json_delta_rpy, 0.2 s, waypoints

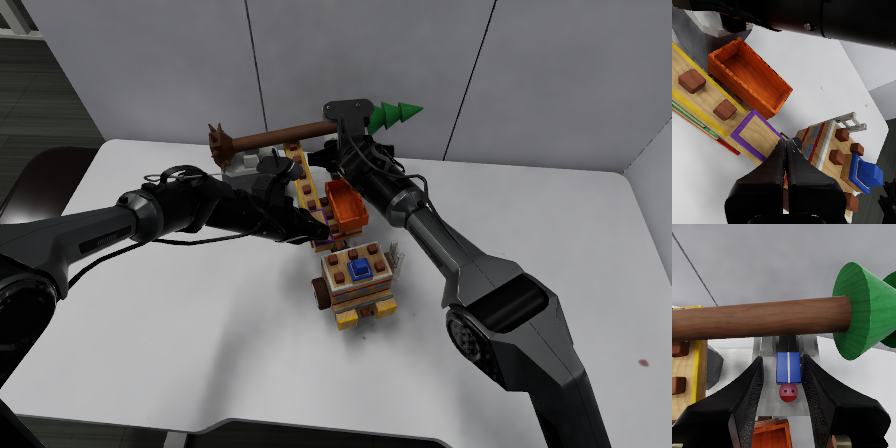R 566 34 145, 76 20 -62, 25 -97 0, 34. L 385 55 140, 29 -70 -65, -47 -70 54, 0. Camera 13 -10 697, 57 6 -82, 11 -99 0

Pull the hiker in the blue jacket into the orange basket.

{"right": {"position": {"x": 0.6, "y": -5.2, "z": -1.3}, "rotation": {"roll": -0.3, "pitch": 0.7, "yaw": -0.6}}, "left": {"position": {"x": -6.5, "y": 1.3, "z": -10.1}, "rotation": {"roll": 0.6, "pitch": 1.5, "yaw": -1.0}}}
